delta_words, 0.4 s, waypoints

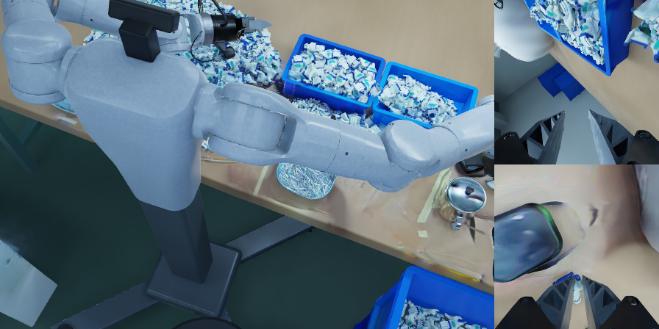R 622 1195 577, 39 92 -7, 92 -40 -7, 7. L 46 1040 930, 91 25 32, -39 79 47, 26. Camera 1225, 0 89 45, 100 0 0

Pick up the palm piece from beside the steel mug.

R left 20 up 79 away 3 tipnear 1 ccw 18 tipleft 6 close 7 L left 25 up 5 near 27 tipaway 16 cw 21 tipleft 11 open 11
